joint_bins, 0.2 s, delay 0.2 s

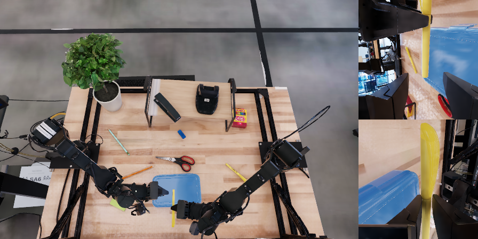R joints 39 120 77 2 38 -65, -244 21 120, 11 85 -51, 2 51 86, 9. L joints -37 95 45 17 -34 71, -187 66 138, 0 -89 -46, 1 46 -89, 33. Camera -291 14 1051, 42 -1 -91, -1 -100 1

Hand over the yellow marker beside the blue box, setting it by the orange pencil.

127 129 126 135 129 123 0 128 128 128 128 128 128 104
